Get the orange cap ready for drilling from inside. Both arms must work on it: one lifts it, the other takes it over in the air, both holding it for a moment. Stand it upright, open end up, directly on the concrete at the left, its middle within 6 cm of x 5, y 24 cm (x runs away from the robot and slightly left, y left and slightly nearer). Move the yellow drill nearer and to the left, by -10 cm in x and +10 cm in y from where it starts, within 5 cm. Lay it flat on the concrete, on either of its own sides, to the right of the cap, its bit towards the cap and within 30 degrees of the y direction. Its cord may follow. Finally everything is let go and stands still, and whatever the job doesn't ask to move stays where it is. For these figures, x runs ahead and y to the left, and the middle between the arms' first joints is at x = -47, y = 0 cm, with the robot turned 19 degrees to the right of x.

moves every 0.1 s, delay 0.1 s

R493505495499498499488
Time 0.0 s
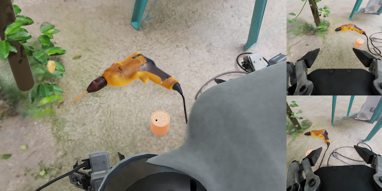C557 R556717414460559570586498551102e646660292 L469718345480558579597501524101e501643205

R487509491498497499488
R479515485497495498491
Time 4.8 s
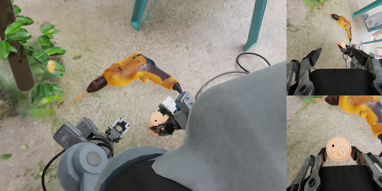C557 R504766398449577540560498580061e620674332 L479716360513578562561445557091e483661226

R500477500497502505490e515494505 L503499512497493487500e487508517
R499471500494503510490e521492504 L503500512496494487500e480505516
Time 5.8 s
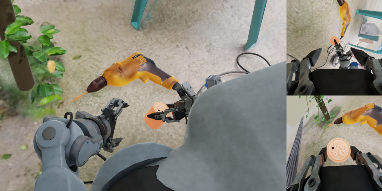C557 R503745396420554527555549567060e632670329 L486715371540571558513433574091e469665240

R502486497490504516490 L505505508495494487500
R502487497490504515490 L507505508495494486500
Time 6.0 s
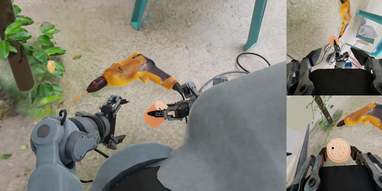C557 R503741395415545525550560562060e633670327 L487716373544569557503435576091e467665242

R500486498490504516490 L507504509496494486500
R499486497490504516490 L506504508496494487500e497502509
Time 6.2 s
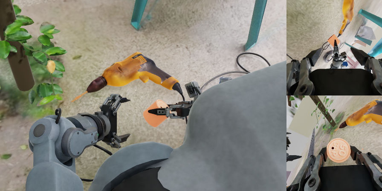C557 R503737395410537524544570556060e633671325 L489716374549566557494438578091e467666244

R500487497490504516490 L505504507496495488500e497502507
R500487496490504516490 L506505505497496489500
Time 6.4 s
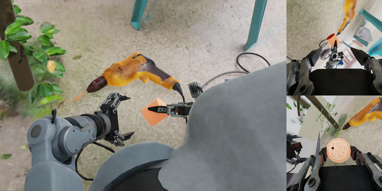C557 R503734394407527524536579550060e631671324 L490717376552563557485441579091e467667245

R500487496490504516490 L505505505497496490500
R500487496490504516490 L505504505497496491500
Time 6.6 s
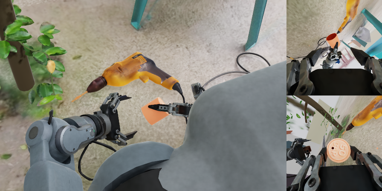C557 R503731393405518525527586543060e629672322 L492718377556560557479444580091e468667246

R500487497490504516490 L503503505498496493500
R500489497490503514490 L503503504498497494500
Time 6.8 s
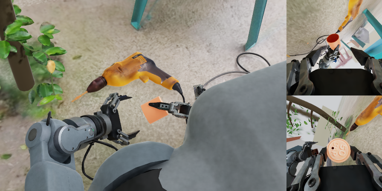C557 R502728393404508526518591537060e627673320 L492718378557558558474446580091e469668247

R501495498493502509490 L501502502499498496500e513506504
R501495498495502507490 L500501502e514507504
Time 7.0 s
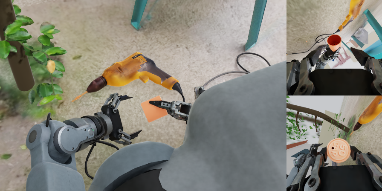C557 R502726392404502527511594532060e625674319 L493719378558557558471448580091e471669248

R500494498495502508490 L501500502500498498500
R500493497495502508490
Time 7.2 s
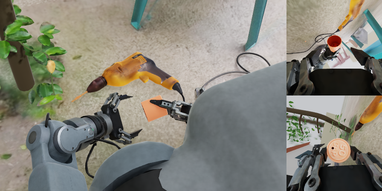C557 R503725392404498529506596529060e624674318 L493718379558556559470448580091e473670249

R500495498495502507490 L501501500499499498500
R501497500497501504490
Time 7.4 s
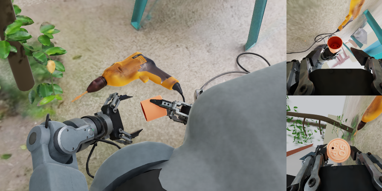C557 R503723391405494530502597526060e622675317 L493719379559556559469448580091e473670249

R500497499496501505490 L500501501e511505504
R500494499495501507490 L500500501500499499500e513506505
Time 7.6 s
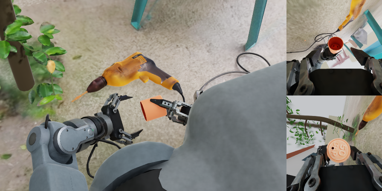C557 R503723391405491531499597523060e621675317 L493719378559556558469449580091e475671249

R499496499497501505490e499500504 L500499502
Re503499506
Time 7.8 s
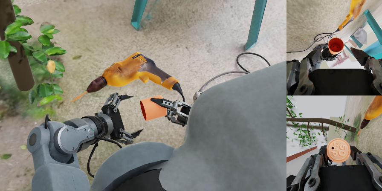C557 R502722391406488532495598521060e621675317 L493718379559555559468449580091e476671250

hold
hold
